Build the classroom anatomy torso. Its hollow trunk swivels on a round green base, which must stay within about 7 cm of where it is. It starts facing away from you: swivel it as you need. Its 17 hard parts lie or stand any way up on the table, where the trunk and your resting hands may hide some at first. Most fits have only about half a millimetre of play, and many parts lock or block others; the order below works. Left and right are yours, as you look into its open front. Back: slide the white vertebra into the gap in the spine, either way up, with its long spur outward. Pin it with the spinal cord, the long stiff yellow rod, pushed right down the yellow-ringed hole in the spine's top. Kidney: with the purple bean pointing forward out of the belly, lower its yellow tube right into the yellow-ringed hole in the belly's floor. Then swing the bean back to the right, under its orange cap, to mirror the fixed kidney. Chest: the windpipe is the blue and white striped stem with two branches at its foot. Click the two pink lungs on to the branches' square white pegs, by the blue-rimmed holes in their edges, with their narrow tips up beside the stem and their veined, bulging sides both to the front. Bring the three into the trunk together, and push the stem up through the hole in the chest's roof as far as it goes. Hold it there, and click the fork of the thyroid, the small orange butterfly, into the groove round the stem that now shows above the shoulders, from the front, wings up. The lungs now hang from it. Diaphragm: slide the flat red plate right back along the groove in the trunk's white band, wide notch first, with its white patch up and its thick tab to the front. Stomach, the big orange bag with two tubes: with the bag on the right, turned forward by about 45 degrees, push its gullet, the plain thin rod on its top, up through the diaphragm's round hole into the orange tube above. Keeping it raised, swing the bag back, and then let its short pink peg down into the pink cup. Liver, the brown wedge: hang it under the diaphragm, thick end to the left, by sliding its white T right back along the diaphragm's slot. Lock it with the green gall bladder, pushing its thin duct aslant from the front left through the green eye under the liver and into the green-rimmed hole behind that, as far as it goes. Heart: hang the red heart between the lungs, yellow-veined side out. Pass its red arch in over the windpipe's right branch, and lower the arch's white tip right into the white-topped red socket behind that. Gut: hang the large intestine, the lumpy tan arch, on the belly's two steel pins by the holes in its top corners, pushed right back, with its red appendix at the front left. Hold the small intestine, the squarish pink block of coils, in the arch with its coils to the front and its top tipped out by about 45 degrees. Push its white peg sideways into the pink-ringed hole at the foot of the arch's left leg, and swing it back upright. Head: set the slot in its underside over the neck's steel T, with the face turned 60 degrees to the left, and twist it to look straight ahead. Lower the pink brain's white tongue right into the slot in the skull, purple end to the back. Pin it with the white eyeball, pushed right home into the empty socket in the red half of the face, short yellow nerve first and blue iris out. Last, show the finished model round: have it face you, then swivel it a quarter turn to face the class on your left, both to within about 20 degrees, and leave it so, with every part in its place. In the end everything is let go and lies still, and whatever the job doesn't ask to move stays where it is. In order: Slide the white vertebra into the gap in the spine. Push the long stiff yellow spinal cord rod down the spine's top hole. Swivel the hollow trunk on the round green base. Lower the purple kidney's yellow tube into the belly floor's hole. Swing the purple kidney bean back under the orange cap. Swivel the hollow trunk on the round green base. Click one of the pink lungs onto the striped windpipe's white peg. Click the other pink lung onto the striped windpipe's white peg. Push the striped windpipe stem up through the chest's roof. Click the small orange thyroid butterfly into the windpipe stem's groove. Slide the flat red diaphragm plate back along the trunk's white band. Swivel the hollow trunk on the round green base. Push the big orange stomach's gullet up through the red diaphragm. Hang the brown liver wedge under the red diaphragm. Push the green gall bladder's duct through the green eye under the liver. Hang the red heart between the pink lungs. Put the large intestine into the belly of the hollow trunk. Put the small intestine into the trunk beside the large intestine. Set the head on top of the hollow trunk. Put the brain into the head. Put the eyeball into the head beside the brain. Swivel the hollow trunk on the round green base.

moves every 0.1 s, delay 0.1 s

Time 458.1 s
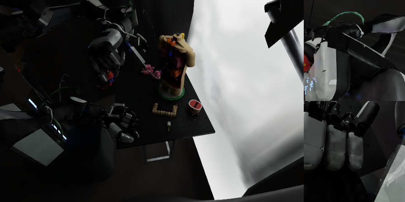C549 R478637322527561426458438434023 L461590360452584474473458414037

R507504469499511503500 L488499496499501512490
R505500482500506501500 L488498496499501514490
R503499494 L485496495498501517490
L485494494498502519490
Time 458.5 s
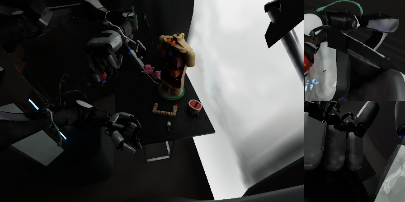C549 R480638313517561423452436439023 L456589358438574474479452414037

L485494495498502519490
L486493495498502519490
L487493496498502519490
L488492496498502518490
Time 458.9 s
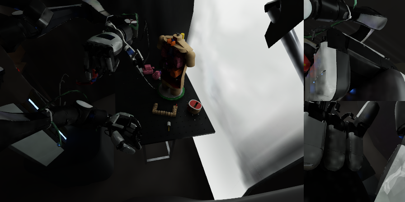C549 R480638313516562423453436439023 L450585356418551474493446416037

L490491497498502519490
L491489497498502519490
L492489498498503519490
L494489498498503519490
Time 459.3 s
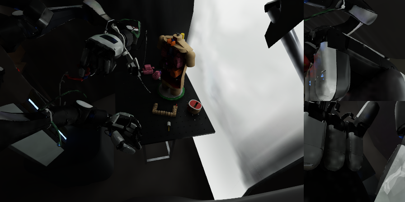C549 R480638313516562423452436439023 L445581355407526476505443418037

L495489498498502518490
L497489499498502518490
L498488500497503519490
L499489500497503519490
